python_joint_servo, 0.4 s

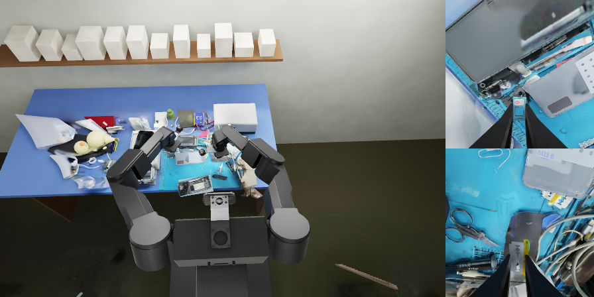R joints -62 3 68 -42 -29 68 62, 524 -18 47, 5 0 -100, 96 29 5, 15. L joints 61 -29 -75 55 65 -7 -72, 565 231 48, 7 -1 -100, -55 -84 -3, 13. Camera -186 13 1287, 52 -3 -85, -5 -100 1
right.servo_j([-1.086, 0.045, 1.191, -0.735, -0.499, 1.185, 1.079])
right.gripper.move(0.015)
left.servo_j([1.063, -0.503, -1.308, 0.964, 1.137, -0.115, -1.252])
left.gripper.move(0.013)

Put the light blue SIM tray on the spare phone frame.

right.servo_j([-1.081, 0.023, 1.180, -0.657, -0.618, 1.073, 1.169])
right.gripper.move(0.011)
left.servo_j([1.156, -0.362, -1.339, 0.579, 1.109, -0.354, -1.142])
left.gripper.move(0.007)
